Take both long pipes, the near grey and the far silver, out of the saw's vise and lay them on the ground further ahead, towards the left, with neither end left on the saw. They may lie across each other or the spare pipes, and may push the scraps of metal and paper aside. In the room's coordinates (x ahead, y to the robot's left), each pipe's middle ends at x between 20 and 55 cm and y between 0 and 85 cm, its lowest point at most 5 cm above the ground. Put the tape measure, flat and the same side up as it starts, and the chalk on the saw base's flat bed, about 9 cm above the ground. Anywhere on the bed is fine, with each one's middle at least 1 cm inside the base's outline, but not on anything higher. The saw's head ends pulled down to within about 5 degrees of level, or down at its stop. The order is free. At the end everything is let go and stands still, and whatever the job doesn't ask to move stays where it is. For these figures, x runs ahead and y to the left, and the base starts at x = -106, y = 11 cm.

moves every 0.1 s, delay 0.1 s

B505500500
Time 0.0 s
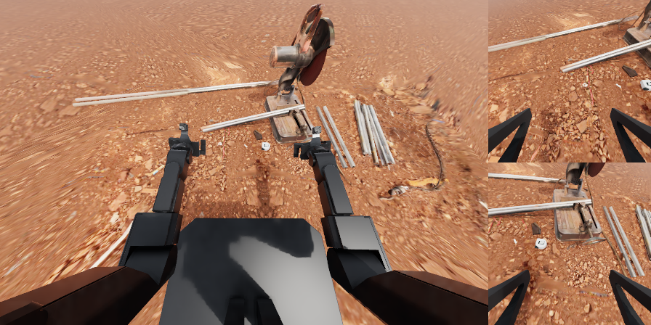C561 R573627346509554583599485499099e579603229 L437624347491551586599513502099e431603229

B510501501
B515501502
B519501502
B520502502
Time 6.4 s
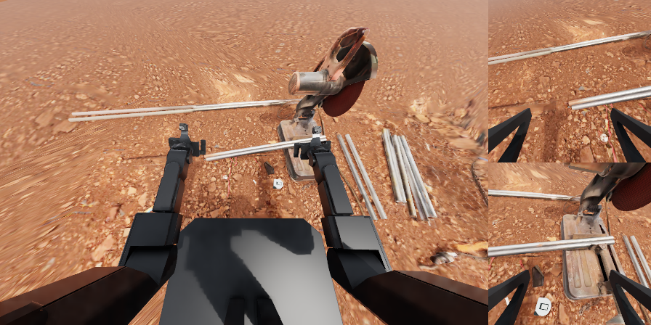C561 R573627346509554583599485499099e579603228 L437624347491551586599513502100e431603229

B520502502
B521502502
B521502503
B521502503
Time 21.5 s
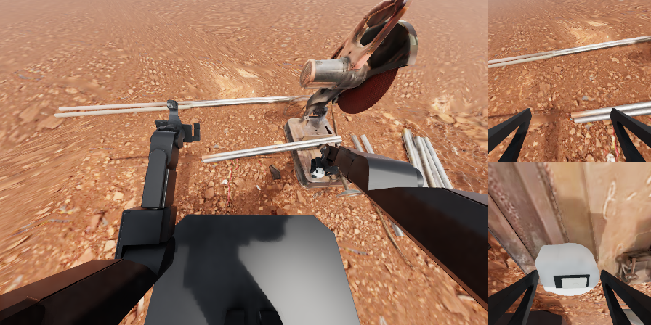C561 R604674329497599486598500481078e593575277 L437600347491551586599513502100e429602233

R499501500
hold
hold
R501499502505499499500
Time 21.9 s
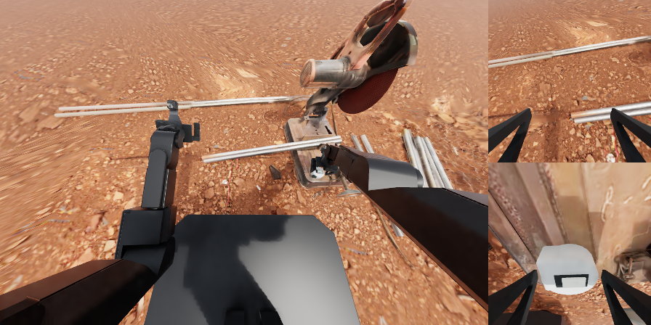C561 R604674329498599487598500482079e593576276 L437600347491551586599513502100e429602233

R502495505509499498500e495537458
R501482505507499498500
R499466507501500500500
R491459514503499501500
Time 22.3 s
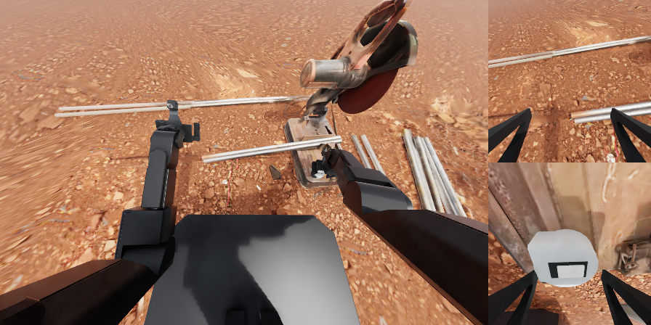C561 R604672325499599486599499483079e591587263 L437600347491551586599513502100e429602233

R482462509503497501500
R470482500504493502500
R464498496505491502500
R464501495505491501500
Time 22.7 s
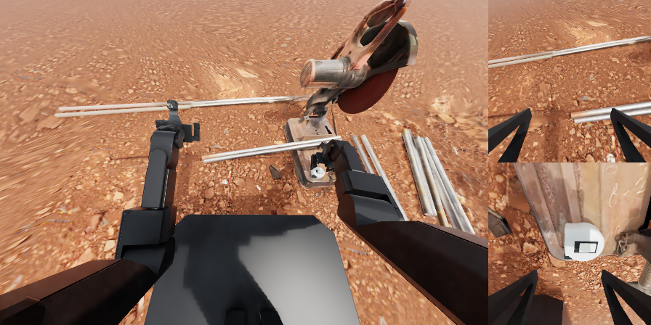C561 R596661327498599490599501489079e588592256 L437600347491551586599513502100e429602233

R465501496506491501500
R465501496506491501500
R466502496505491501500
R464501496505490501500e492508487
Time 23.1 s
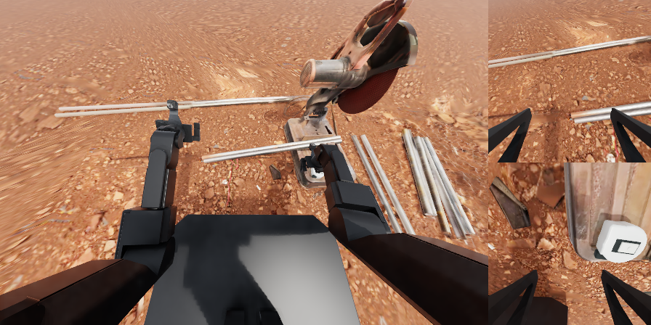C561 R582662325496600496600504501079e582597249 L437600347491551586599513502100e429602233

R464501496505491501500e493507487
R466502494505490500500
R464502494505491501500
R462502494505491502500
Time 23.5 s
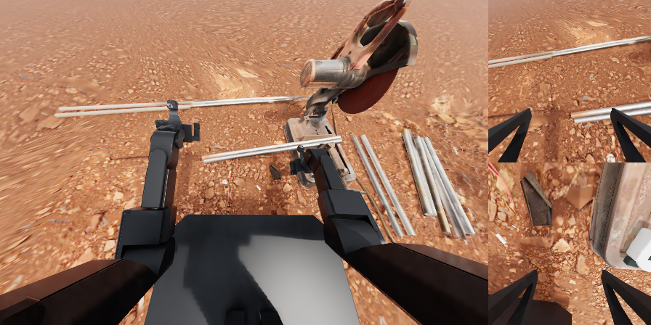C561 R569663324495600502599504514079e579600245 L437600347491551586599513502100e429602233

R464502494505490501500
R465502494504490500500
R465502494504491501500
R463502494505491502500
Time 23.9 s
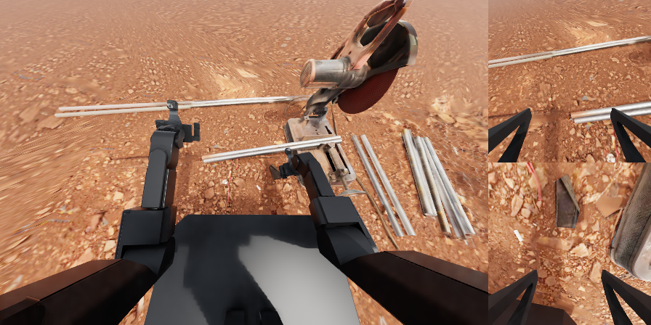C561 R553664322493599509596505528079e573602241 L437600347491551586599513502100e429602233

R464503493505491501500
R464503492504490501500
R464502493504490501500
R465502494505491501500
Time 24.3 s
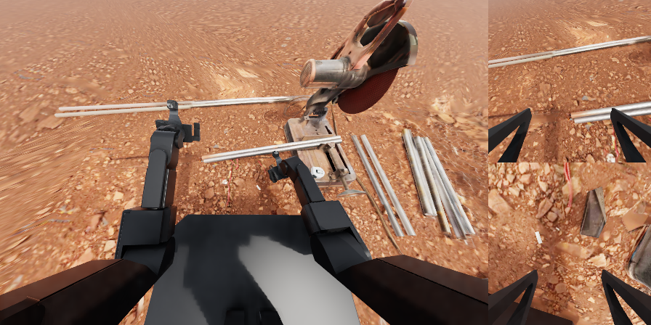C561 R540665319490598515591503541079e569604239 L437600347491551586599513502100e429602233

R464503493504491501500
R464506491504491501500
R464508492504491501500
R472519491502492500500e496500505
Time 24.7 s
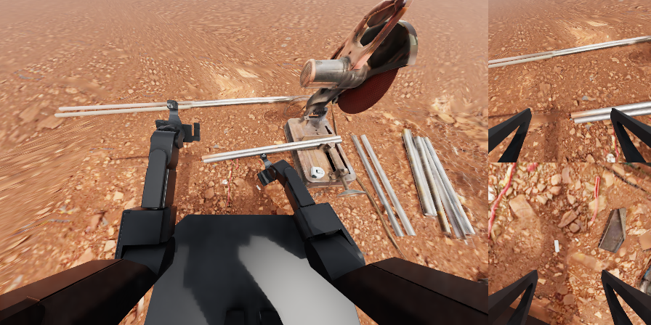C561 R526666318486597522586500552079e565604238 L437600347491551586599513502100e429602233

R479529492501494501500e498499510
R493536491498496499500
R501531496497499498500
R502524499
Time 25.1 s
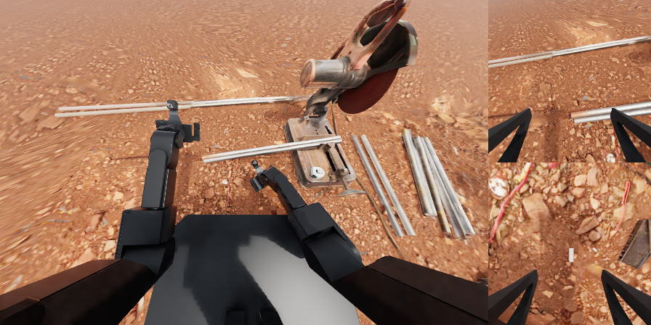C561 R520676316484596523582501557079e564604240 L437600347491551586599513502100e429602233

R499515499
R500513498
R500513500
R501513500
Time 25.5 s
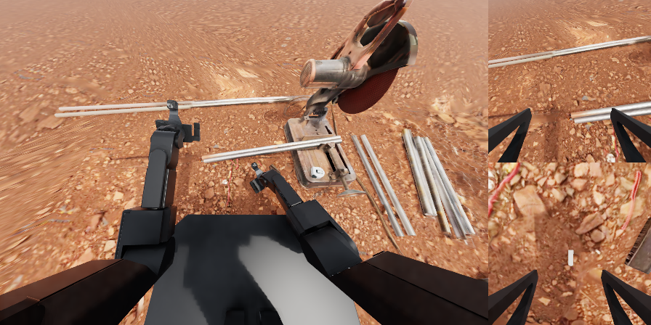C561 R520681316484596522582501557079e563603243 L437600347491551586599513502100e429602233

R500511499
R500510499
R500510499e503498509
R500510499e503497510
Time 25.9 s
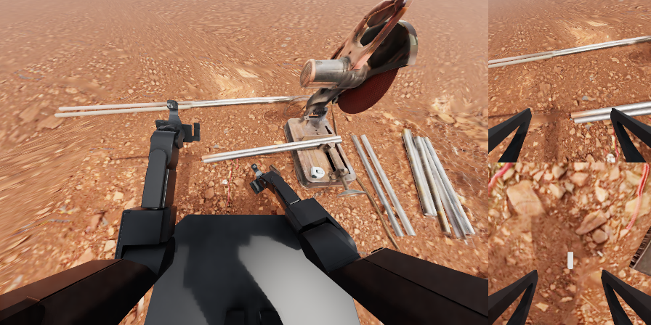C561 R520685316484596522583501556079e562603245 L437600347491551586599513502100e429602233

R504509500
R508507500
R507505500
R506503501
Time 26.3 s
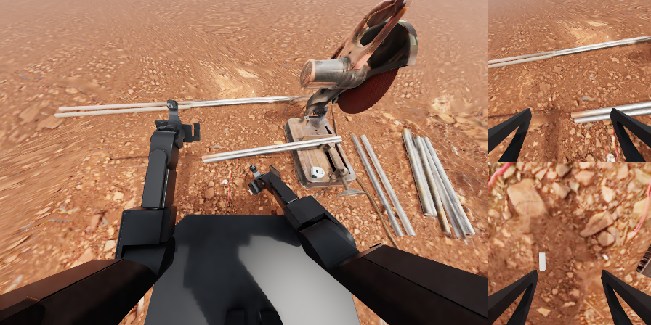C561 R518687315484596521582501557079e562602247 L437600347491551586599513502100e429602233

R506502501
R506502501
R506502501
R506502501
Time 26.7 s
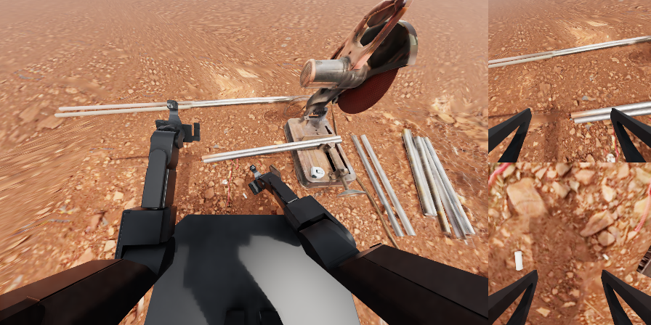C561 R518687315484596521582501557079e562602247 L437600347491551586599513502100e429602233

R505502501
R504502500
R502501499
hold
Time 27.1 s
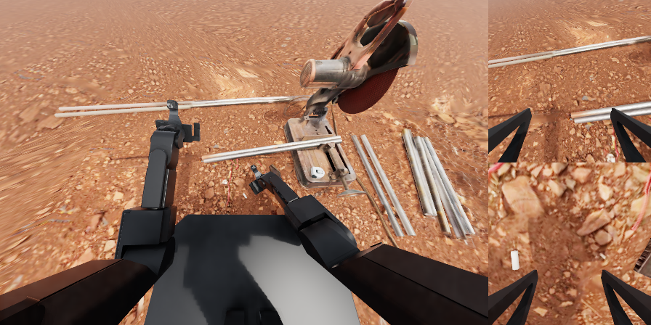C561 R520687316485597521582500557079e562602248 L437600347491551586599513502099e429602233

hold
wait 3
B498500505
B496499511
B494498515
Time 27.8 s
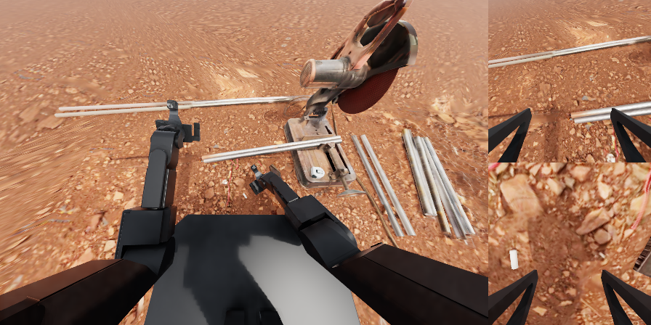C561 R520687316485597521582500557079e563602248 L437600347491551586599513502099e429602233

B492498519
B491497520
R498500501 B490497520
B490497520
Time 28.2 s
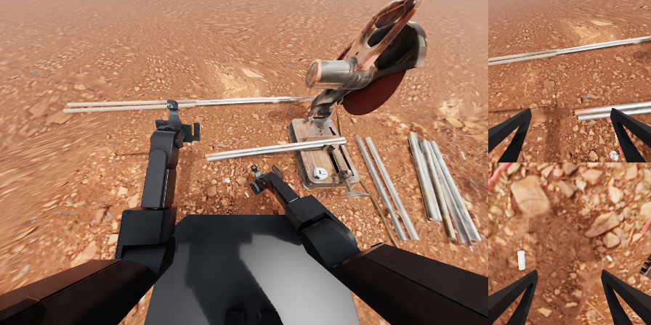C561 R520687316485597521582500557079e563602248 L437600347491551586599513502099e429602233

B490497520
B490497520
B490496520
B490496520
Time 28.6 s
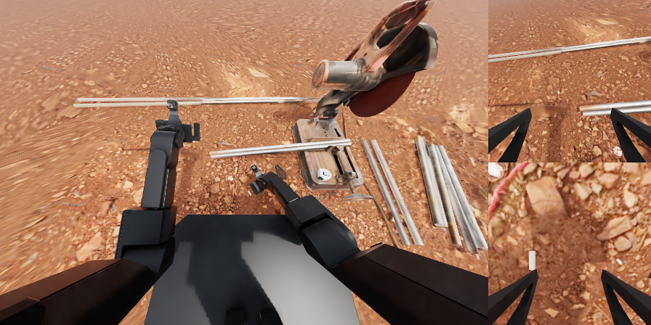C561 R520687316485597521582500557079e563602248 L437600347491551586599513502099e429602233

B491496520
B491497519
B491497519
B490497519
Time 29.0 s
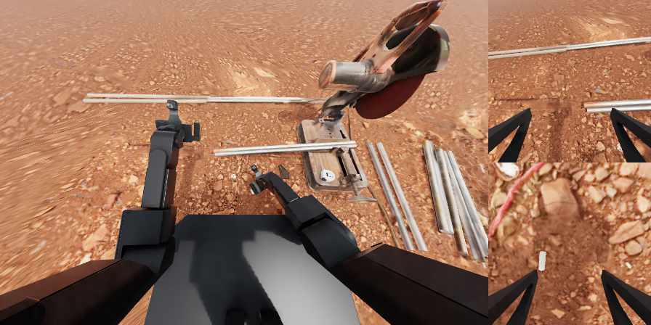C561 R520687316485597521582500557079e563602248 L437600347491551586599513502099e429602233

B490497520
B490497520
B490497520
B490496520
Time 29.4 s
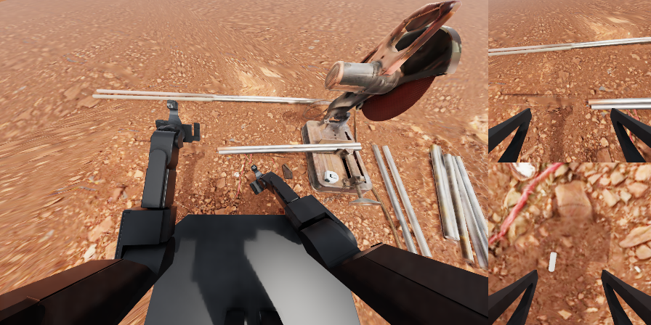C561 R520687316485597521582500557079e563602248 L437600347491551586599513502099e429602233

B490496520
B490496520
B490497520
B491497520
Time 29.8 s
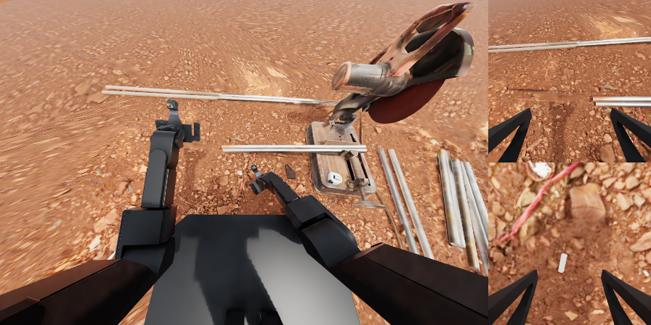C561 R520687316485597521582500557079e563602248 L437600347491551586599513502099e429602234

B493498514
B495498508
hold
hold
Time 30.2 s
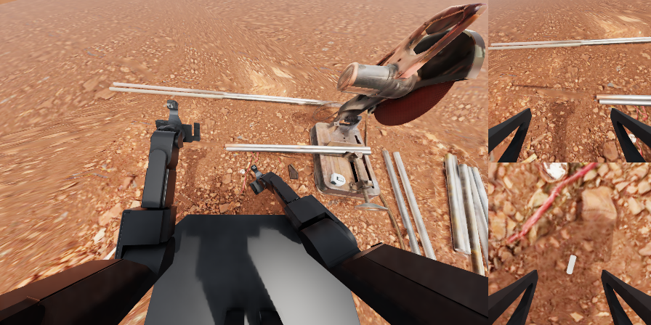C561 R520687315485597521582500557079e563602248 L437600347491551586599513502099e429602233

hold
hold
R501510499499506500460
R502517499498510499460
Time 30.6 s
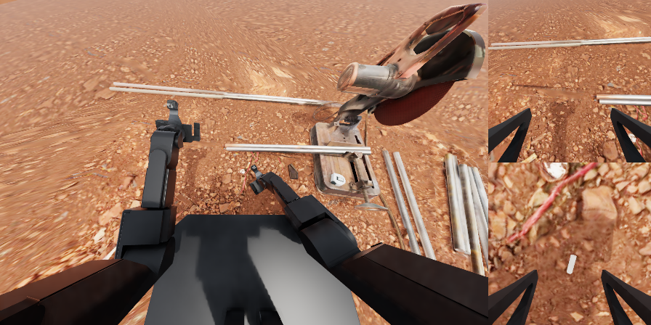C561 R521688316486597522583500556072e562602248 L437600347491551586599513502099e429602233

R500520495496509499465
R500516497497507500485
R502513499498507500500
R503511499498506499500
